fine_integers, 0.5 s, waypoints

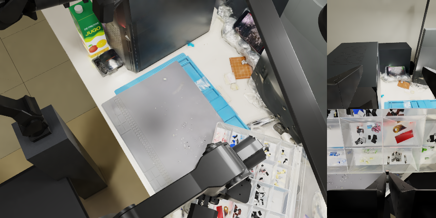R 327 -217 151, 1 1 -100, -75 -66 -2, 2. L 359 226 455, 98 0 -19, -1 -100 -3, 86. Camera 160 -288 948, 21 36 -91, 86 -51 0
32721,-21736,15083,-28491,12905,-108,232,35913,22628,45495,-24119,341,-19841,8554

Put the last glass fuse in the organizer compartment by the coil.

31673,-24317,10015,-28689,12768,-136,0,35909,22629,45498,-24103,346,-19866,8554
